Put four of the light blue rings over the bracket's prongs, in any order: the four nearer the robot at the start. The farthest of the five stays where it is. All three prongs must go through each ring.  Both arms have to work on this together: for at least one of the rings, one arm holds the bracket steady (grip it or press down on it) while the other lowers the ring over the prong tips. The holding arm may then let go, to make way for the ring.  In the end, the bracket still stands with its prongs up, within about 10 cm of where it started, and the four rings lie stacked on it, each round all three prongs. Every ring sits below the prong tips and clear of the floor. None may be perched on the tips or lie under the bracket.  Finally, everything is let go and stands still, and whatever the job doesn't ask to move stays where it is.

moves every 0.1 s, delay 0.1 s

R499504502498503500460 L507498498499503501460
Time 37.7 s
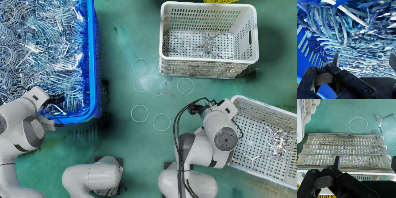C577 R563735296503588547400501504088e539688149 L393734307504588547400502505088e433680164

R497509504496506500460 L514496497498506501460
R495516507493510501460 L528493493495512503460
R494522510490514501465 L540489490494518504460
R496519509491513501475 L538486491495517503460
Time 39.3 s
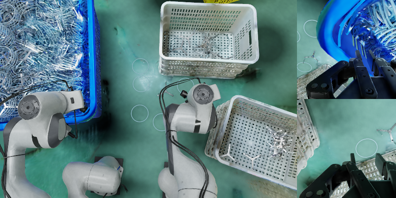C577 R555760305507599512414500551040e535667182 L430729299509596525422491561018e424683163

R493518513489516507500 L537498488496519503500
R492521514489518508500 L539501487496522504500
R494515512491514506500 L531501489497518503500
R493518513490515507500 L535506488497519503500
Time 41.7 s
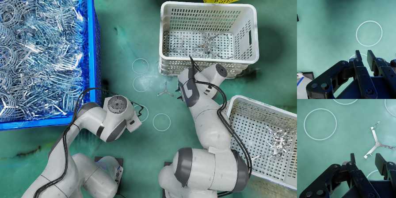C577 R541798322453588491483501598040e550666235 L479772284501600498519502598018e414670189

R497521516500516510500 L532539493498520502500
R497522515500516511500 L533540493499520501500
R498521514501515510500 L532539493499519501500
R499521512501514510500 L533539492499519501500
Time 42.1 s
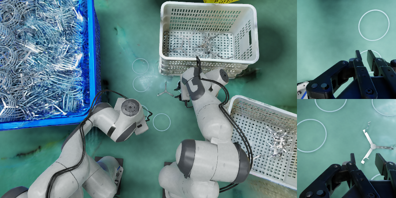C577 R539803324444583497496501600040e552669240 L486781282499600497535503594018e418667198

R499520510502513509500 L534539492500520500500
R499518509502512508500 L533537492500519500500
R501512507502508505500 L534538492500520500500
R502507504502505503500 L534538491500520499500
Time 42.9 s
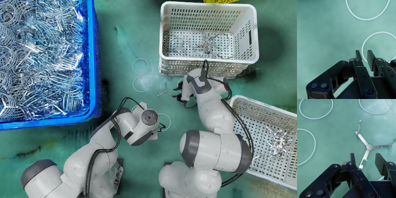C577 R537811327436577506511502599040e556672246 L504805277499600500567501574018e438662218

R502497503 L521536496500511499500
R501497501 L516532498500508500500
R500498500 L513526500500505500500
R500498500 L511521502500504500500
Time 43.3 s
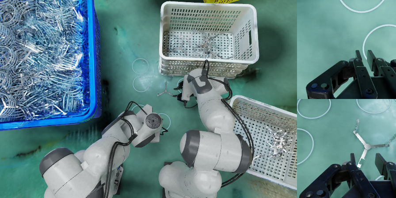C577 R538811328436577507512501599040e556672246 L507814276499600500573501569018e448663224

R500498499 L510518502
R500498499 L510514501
R500498499 L510512501
R500499499 L510511500
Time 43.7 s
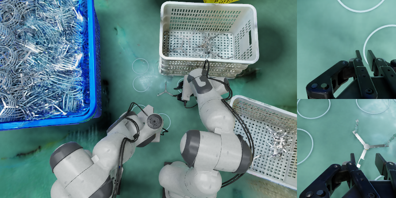C577 R538811328436577508512500599040e556672246 L507820276499600500574501567018e454664228

R500499498 L509511500
R499500498 L509511500
R499500498 L508508500
R500500498 L508505500
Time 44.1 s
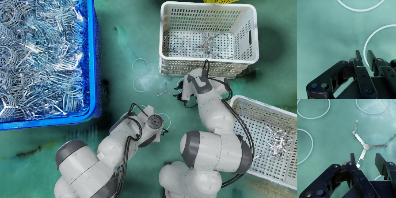C577 R538810328436577508512500599040e556672246 L508822276499600500574501567018e457665230

L508502500
L508501500
L508500500
L507500500
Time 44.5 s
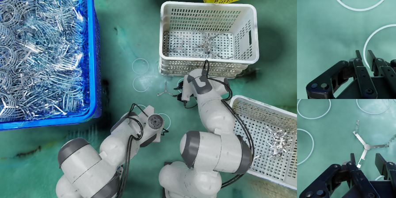C577 R538810327436577508512500599040e556672246 L509823276499600500574501567018e458666231

L504500500
hold
hold
hold
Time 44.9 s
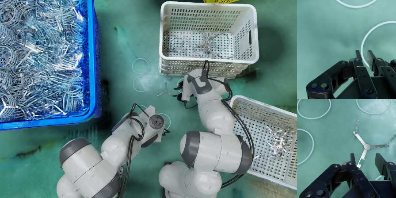C577 R538810327436577508512500599040e556672246 L510823276499600500575501566018e459666231

hold
L501502502
L503504503
L504506504
L503508504
L502510503
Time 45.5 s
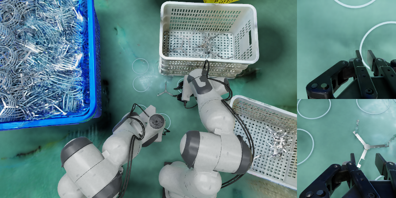C577 R538810327436577508512500599040e556672246 L510824276500600500575500567018e460666232

L501508502
L501507501
L501505501
L501504501
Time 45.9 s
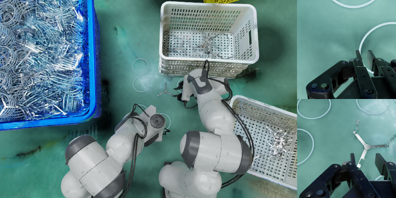C577 R538810327436577508512500599040e556672246 L511826277499600500575501566018e463667234

L500504501
L500504501
L500504500
L500504501
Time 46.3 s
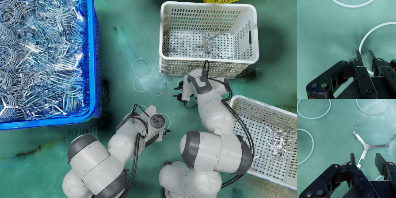C577 R538810327436577508512500599040e556672246 L511828277499600500575500566018e464668234

L500504501
L499505501
L499505501
L499505501
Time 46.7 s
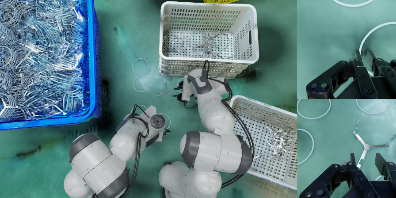C577 R538810327436577508512500599040e556672246 L511829277499600500575500566018e465669235

L499504501
L499504502
L499504502
L499504502
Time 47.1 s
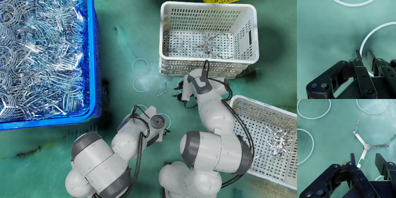C577 R538810327436577508512500599040e556672246 L511830277499600500575500566018e466669236

L499506501
L500500500
hold
hold
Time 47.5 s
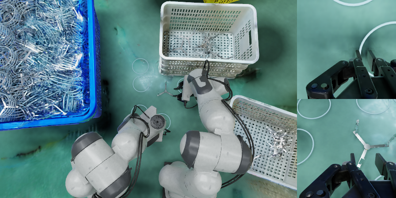C577 R538810327436577508512500599040e556672246 L512830277500600500575500566018e466669236

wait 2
L499501500
L499503501
L499504501
L499505501
L499506500
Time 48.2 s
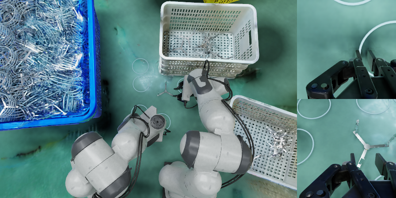C577 R538810327436577508512500599040e556672246 L512830277500600500575500566018e466669236

L499507500
L499509500
L500500500
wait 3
L500502500
L500504500
L499504500500500500483
L499504499500500500483
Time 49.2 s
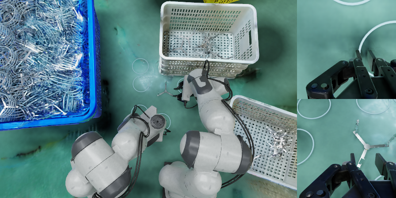C577 R538810327436577508512500599040e556672246 L512830277500600500575500566015e466669236

L499504499500500500486
L498504499500500500495
L498504499500500500495
L498504499500500500495
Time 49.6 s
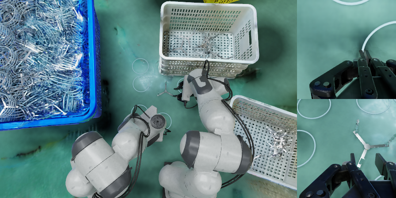C577 R538810327436577508512500599040e556672246 L512830277500600500575500566006e466669236

L498504499
L498504499
L498504499
L498504499
R499506500 L498494499
R500512500500501500500 L498484499
R500517500 L499469502500499500495
R500522501 L500455505501497500495
R500525502501502500500 L500443509501495499495
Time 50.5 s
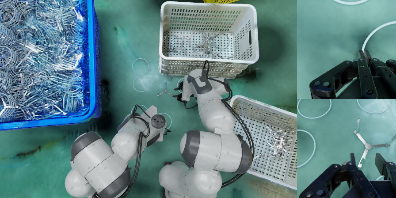C577 R538812326436577507512502599040e556672247 L513827277499600500575501566006e464668234

R501521504 L498450508502496499495
R500524506503502500500 L499453515503492498495
R499527508503501500500 L500458523504489497495
R498530509503501500500 L501461529504486497495
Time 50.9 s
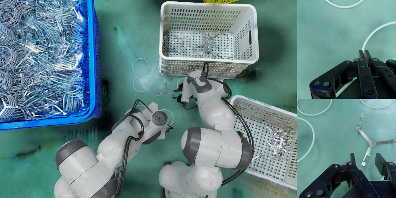C577 R538816326436577506514503599040e557674249 L515816281501600502571498570006e456665230

R498529510503500500500 L503469537505483497495
R497527511503500500500 L505476542506481498495
R498522512504501499500 L505483538505483498495
R498519512504501499500 L507491540505482499495
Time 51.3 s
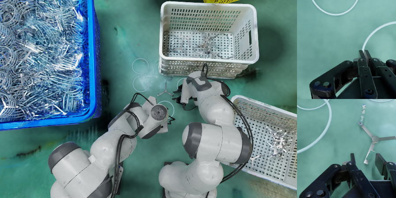C577 R538823325436576506514503599040e558677253 L517808293505600508557491582006e453664229

R497517511504501499500 L508497544505481499495
R497515510503500500500 L508501541505483500495
R497513510503500500500 L510504544506482499495
R498511510503500500500 L511505543507483499495
